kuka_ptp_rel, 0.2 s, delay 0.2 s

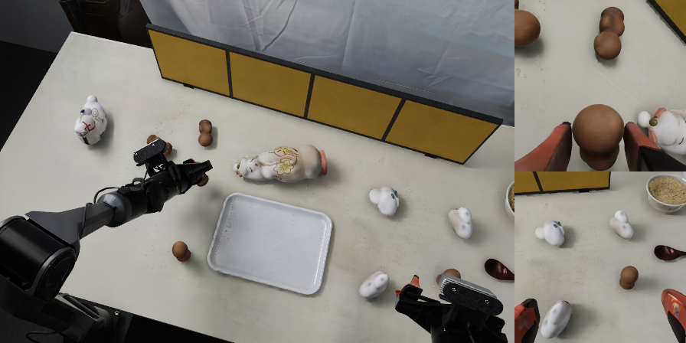R joints -7 35 -31 0 43 0, 203 -320 228, 74 -10 -66, -12 -99 2, 99. L joints -17 96 -38 -37 -5 -14, 371 213 79, 65 -10 -75, 41 -78 46, 37. Camera -8 -48 985, 42 11 -90, 26 -97 0

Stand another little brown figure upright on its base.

R: GRIP(99.6)
L: PTP_REL {A1 -4.67, A2 -0.02, A3 5.81, A4 -5.71, A5 -11.38, A6 8.08}
L: GRIP(31.8)
